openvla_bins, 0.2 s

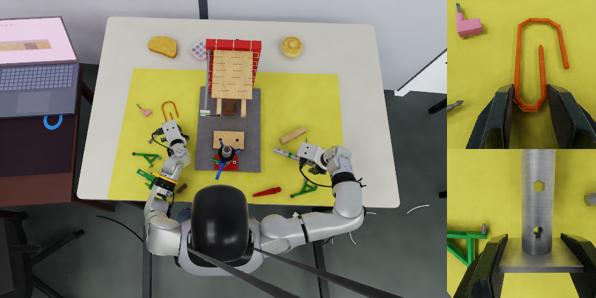R 306 54 1016, -17 20 97, 39 -89 25, 44. L -191 -82 1087, -31 -64 70, 94 -34 11, 28. Camera 1024, 1 -30 -96

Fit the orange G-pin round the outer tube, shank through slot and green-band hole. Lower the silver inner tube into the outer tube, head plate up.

133 118 117 147 134 115 0 128 128 128 128 128 128 0
